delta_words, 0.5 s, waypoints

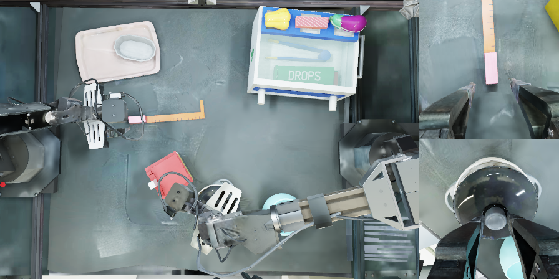R 41 757 -129, 3 100 0, 50 -2 87, 26. L -198 813 99, 53 84 5, 9 0 -100, 41. Camera 861, 3 100 6, 100 -3 0

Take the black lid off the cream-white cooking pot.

R right 18 up 75 away 54 cw 5 tipleft 2 close 18 L right 0 tipaway 0 close 1
